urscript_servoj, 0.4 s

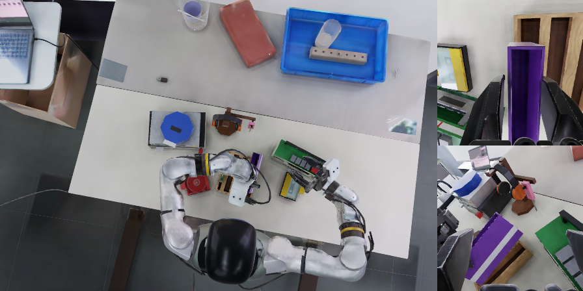R joints -59 -110 84 -12 110 -2 52, 268 -181 184, 51 81 -30, 65 -59 -49, 77. L joints -87 30 -70 -2 1 -25 -79, 199 -45 107, -13 -24 -96, 18 95 -26, 24. Camera 106 41 1333, 16 2 -99, 14 -99 0
servoj([-1.0336, -1.9138, 1.4675, -0.2021, 1.9140, -0.0410, 0.9057]) # right
rq_move(12) # right
servoj([-1.5135, 0.5171, -1.2188, -0.0382, 0.0089, -0.4427, -1.3817]) # left
rq_move(179) # left

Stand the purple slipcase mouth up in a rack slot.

servoj([-1.0332, -1.9129, 1.4678, -0.2020, 1.9139, -0.0410, 0.9058]) # right
rq_move(8) # right
servoj([-1.5735, 0.4902, -1.3334, 0.0256, -0.1153, -0.4549, -1.3663]) # left
rq_move(201) # left
